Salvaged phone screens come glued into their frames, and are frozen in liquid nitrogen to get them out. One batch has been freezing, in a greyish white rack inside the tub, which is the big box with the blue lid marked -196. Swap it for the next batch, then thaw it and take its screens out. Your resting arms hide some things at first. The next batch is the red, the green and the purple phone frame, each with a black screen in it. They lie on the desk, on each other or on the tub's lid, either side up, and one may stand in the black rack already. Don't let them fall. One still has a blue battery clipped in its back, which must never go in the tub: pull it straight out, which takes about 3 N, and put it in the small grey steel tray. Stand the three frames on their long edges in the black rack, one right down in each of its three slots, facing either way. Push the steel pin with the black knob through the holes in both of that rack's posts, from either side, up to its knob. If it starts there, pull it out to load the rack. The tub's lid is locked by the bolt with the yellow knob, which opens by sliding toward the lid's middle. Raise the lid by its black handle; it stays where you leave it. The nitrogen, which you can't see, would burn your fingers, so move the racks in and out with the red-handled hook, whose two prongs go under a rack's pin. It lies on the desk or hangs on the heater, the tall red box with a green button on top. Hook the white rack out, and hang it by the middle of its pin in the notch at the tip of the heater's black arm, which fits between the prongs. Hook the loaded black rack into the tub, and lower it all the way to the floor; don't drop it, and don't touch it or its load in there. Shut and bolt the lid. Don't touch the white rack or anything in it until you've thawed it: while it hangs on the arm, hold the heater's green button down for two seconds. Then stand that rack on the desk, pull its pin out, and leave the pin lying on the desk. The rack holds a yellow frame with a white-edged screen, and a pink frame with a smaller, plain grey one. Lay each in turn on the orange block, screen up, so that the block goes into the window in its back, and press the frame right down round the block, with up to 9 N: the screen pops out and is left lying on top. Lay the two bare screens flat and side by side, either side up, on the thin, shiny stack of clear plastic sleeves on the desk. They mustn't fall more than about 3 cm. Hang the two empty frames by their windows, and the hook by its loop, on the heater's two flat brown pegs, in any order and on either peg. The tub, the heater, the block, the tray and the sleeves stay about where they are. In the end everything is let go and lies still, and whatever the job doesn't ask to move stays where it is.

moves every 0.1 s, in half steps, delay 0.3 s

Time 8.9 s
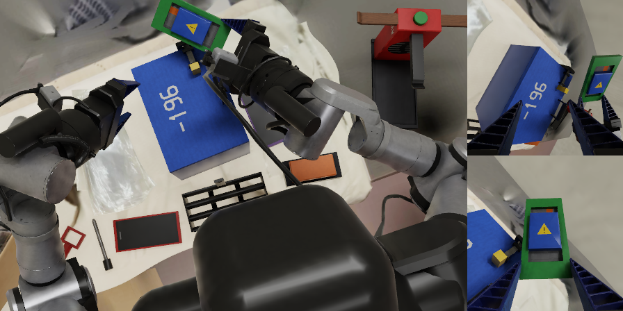C580 R488719345435541564539446574070e592701275 L453719315532574560533432566068e424707224

R454498445511480498490 L522468504496484488500
R464502453509484499490 L516482502498492493500
R474502461506488500490 L504494501e474484495
R478500466504490500490 Le466480489
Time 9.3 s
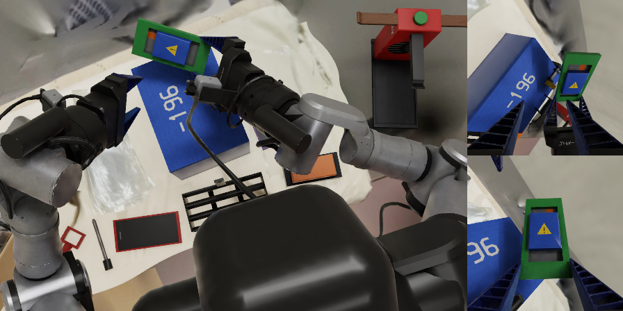C580 R480720336429539558526439574070e590702274 L457713316531573561517432572063e422704226

R480498473504492501490
R482496479506494502490 L505502498
R486496480504494501490 L504500500
R487496482502494501490 Le479484494
